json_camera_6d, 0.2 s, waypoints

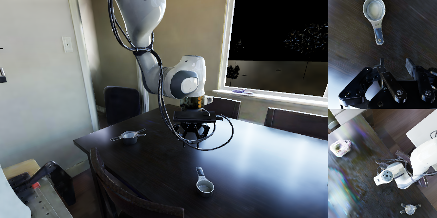R 110 147 650, 4 94 35, -99 -2 14, 51. Camera 478, -1 -94 -33
{"arm": {"position": [0.110, 0.147, 0.650], "rotation": [-0.136, 0.350, -0.927, -0.990, -0.015, 0.140], "gripper": 0.051}}

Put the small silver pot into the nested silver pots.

{"arm": {"position": [0.129, 0.153, 0.618], "rotation": [0.017, 0.331, -0.944, -1.000, 0.025, -0.009], "gripper": 0.051}}
